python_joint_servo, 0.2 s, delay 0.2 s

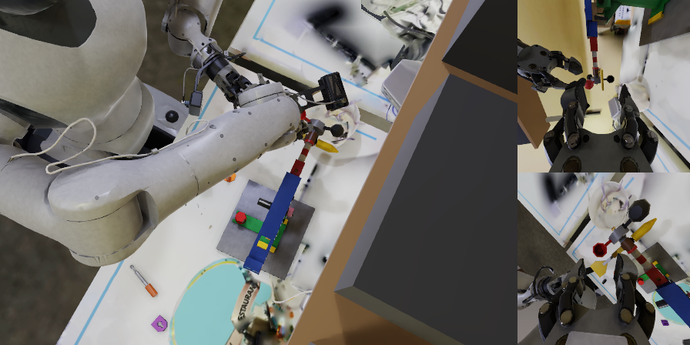R joints 32 -90 -33 -83 57 12 35, 401 150 272, 7 49 -87, 68 -66 -32, 52. L joints 41 -26 25 -130 151 29 -66, 302 147 209, 92 -36 -16, -17 -1 -98, 57. Camera 508 -254 1199, -13 26 -96, 90 44 0
right.servo_j([0.563, -1.566, -0.574, -1.447, 0.998, 0.218, 0.615])
right.gripper.move(0.052)
left.servo_j([0.721, -0.450, 0.438, -2.277, 2.627, 0.513, -1.146])
left.gripper.move(0.057)

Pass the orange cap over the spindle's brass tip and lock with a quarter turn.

right.servo_j([0.607, -1.556, -0.579, -1.423, 0.899, 0.094, 0.654])
right.gripper.move(0.100)
left.servo_j([0.664, -0.632, 0.343, -2.348, 2.266, 0.357, -1.190])
left.gripper.move(0.023)
